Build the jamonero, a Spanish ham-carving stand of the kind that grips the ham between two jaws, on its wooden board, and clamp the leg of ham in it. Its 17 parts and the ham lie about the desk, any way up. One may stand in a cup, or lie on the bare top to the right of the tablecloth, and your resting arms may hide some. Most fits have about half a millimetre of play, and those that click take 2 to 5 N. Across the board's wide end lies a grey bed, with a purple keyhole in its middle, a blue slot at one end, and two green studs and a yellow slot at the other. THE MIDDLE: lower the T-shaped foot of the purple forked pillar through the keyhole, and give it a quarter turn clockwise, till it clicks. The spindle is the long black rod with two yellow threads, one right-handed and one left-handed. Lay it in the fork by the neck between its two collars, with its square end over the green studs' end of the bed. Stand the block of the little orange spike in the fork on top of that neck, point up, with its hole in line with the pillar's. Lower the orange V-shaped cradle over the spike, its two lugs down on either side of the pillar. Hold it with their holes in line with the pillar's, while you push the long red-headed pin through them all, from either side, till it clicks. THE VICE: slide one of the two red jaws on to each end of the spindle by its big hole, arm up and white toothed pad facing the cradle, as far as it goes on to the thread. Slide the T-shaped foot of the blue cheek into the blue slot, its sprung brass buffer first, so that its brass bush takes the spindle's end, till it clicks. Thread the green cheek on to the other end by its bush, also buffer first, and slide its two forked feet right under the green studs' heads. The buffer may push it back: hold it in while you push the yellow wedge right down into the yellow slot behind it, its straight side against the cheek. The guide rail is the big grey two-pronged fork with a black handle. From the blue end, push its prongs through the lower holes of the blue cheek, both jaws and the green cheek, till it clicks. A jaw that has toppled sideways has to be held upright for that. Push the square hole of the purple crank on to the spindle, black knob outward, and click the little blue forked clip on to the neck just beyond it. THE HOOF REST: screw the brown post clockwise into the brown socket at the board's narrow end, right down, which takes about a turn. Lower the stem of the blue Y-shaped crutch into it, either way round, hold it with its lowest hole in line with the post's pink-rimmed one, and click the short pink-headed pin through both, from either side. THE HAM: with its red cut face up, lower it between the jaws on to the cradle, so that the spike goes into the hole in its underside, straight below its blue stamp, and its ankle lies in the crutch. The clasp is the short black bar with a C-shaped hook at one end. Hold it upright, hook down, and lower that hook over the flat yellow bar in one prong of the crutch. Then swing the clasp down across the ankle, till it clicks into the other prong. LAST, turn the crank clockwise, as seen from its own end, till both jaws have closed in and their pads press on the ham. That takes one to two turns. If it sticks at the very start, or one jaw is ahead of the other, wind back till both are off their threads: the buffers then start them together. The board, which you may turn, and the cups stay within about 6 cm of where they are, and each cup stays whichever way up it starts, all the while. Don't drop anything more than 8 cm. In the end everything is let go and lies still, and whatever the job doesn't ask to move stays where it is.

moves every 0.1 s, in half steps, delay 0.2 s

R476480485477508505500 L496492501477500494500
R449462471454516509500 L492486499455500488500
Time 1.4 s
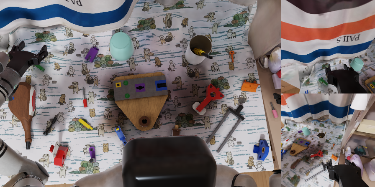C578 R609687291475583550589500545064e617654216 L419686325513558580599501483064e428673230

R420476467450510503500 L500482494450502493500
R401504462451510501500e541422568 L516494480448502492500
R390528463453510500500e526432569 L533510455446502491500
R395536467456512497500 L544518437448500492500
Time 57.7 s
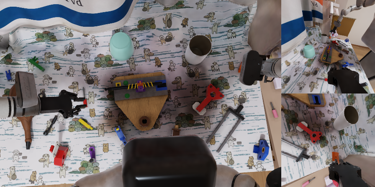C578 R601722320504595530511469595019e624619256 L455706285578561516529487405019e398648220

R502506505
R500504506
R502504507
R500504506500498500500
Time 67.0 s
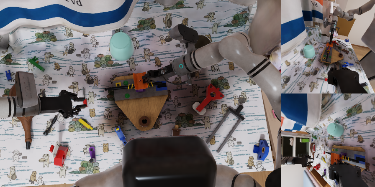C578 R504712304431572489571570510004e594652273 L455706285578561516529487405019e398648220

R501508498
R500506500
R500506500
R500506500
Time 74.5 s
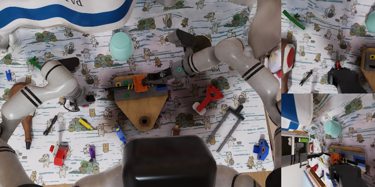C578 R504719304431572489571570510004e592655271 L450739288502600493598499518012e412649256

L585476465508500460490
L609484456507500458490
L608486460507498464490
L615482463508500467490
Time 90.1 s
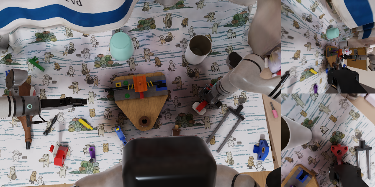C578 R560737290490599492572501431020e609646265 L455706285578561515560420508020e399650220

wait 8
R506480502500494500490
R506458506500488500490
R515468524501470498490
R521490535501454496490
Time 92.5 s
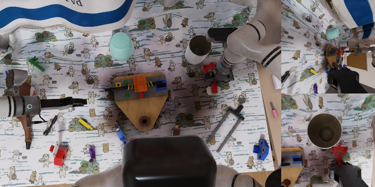C578 R568732308500599488600501507020e599639277 L455706285578561515560420508020e399650220

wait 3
R501504498
R501506498
R501508498
R500508500
R500506500
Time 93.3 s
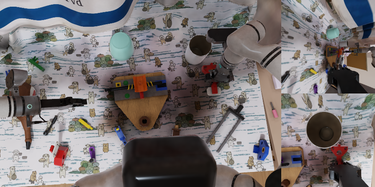C578 R569733308500599488600501507020e599640277 L455706285578561515560420508020e399650220

R500506500
R502506501498498499490
R500508500
R498506499
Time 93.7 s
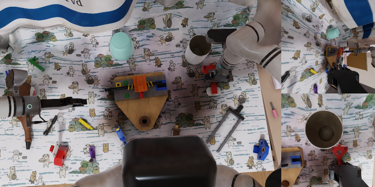C578 R569734308500599488600501507020e599640277 L455706285578561515560420508020e399650220

R498504499
R500504500
R500506500
R500508500
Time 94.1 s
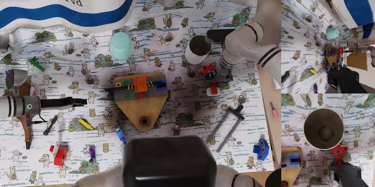C578 R569735308501599487600500507020e598641278 L455706285578561515560420508020e399650220

R501508498
R501506498
hold
hold
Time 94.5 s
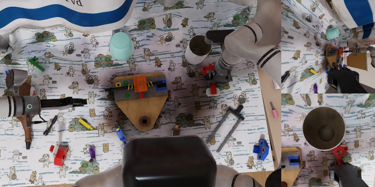C578 R569736308501599487600500507020e597641277 L455706285578561515560420508020e399650220

hold
hold
R500500500501498498514
R500500500500498500512
R497500501500500500510
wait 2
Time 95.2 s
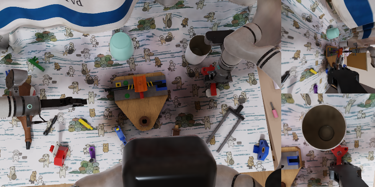C578 R569737307501599487600500508030e597641277 L455706285578561515560420508020e399650220

hold
hold
hold
hold
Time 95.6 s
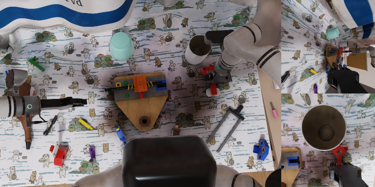C578 R569737308501599487600500508030e597641278 L455706285578561515560420508020e399650220

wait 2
R501476503
R500452506
R497450503507482511500
R496462494514464520500
R501474485519456524500
R502478484523452523500
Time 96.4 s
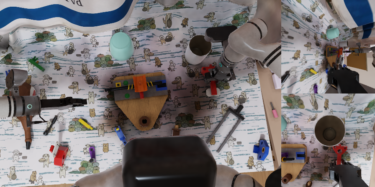C578 R567729308497599490598505518030e601638276 L455706285578561515560420508020e399650220

R501482479527452520500
R502484477529452519500
R504486478531452515500
R506486479531452513500e546504413
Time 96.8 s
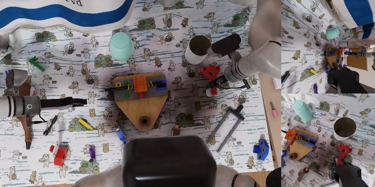C578 R565725305481598503583514554030e615637264 L455706285578561515560420508020e399650220

R504486478535452508500e538504412
R505490474536456507500
R503490474538454501500
R506490479539456497500
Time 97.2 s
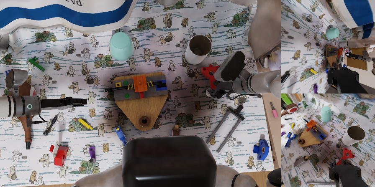C578 R564722301469593518556503583030e624637247 L455706285578561515560420508020e399650220

R504492478539456493500
R508496477538458490500
R506498479539458486500
R507498481540460483500e498500429
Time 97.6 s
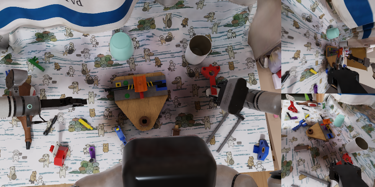C578 R564720297463587533525476594030e628635231 L455706285578561515560420508020e399650220

R504498482540460478500e492508433
R503500486539462476500
R501502490538462471500
R503504492537464469500
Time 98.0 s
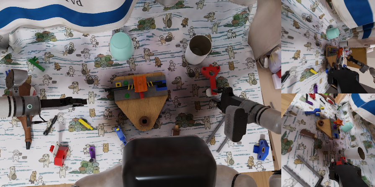C578 R565719294462581544495451587030e628634219 L455706285578561515560420508020e399650220

R499506496536466466500
R501506498534468463500
R501506503531468460500
R502508505529468460500
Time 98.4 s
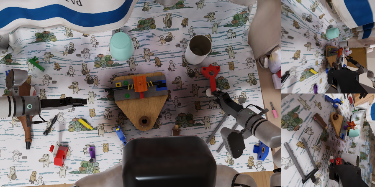C578 R567720293468576557455435561030e623639207 L455706285578561515560420508020e399650220

R501510509528470457500e448546449
R504512512527472454500e428556440
R503514516524476456500
R505516517523476455500
